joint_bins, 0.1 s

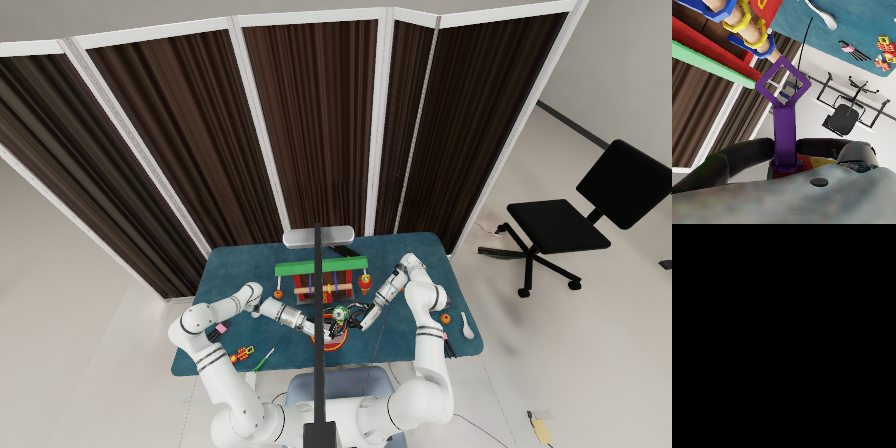R joints 80 -72 -15 -40 -151 110 -67, 325 -50 322, 47 85 -22, -81 32 -49, 15, tips 3 106 104, -9 120 135, -14 82 80, -29 82 69, -48 84 66. L joints -75 -53 -13 -89 151 74 56, 285 -28 391, 66 -70 -27, -75 -62 -23, 47, tips -3 91 118, 13 130 139, 14 82 76, 29 81 63, 47 85 58. Camera -106 -20 1255, 69 -2 -73, -7 -100 -4

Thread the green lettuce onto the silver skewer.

128 128 128 128 128 128 128 0 128 128 128 128 128 128 128 128 128 128 128 128 128 128 128 128 128 128 127 128 127 129 153 128 128 128 128 128 128 128 128 128 128 128 128 128 128 128
